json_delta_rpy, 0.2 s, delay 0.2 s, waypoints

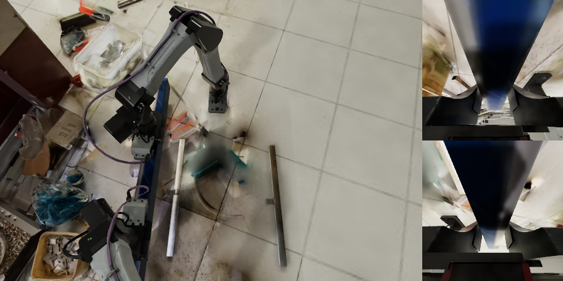R 208 -194 99, -1 -1 -100, 100 -2 -1, 45. L 214 208 100, -2 0 -100, -100 1 2, 51. Camera 1 162 886, 2 -37 -93, -100 -5 0

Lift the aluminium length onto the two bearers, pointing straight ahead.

{"right": {"position": {"x": -31.4, "y": 28.5, "z": 0.0}, "rotation": {"roll": 0.2, "pitch": -0.3, "yaw": -6.0}, "grip": 0.00}, "left": {"position": {"x": 9.0, "y": 20.5, "z": 0.0}, "rotation": {"roll": 0.2, "pitch": -0.1, "yaw": -5.9}, "grip": 0.12}}
